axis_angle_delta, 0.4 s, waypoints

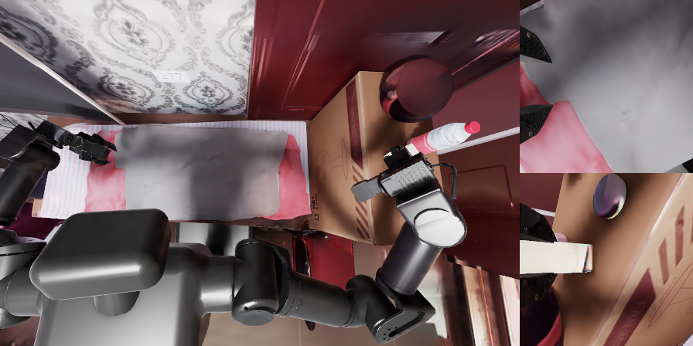R 313 -678 560, 41 -58 -71, 82 57 0, 33. L 362 377 199, -4 -8 -100, -92 40 0, 49. Camera 146 -196 1165, 16 -8 -98, 2 -100 8

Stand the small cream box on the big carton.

right position: 0.0 0.2 -0.5; rotation: 0.37 0.06 0.93 0.4; gripper: 2.7
left position: 0.0 0.0 0.0; gripper: 5.0
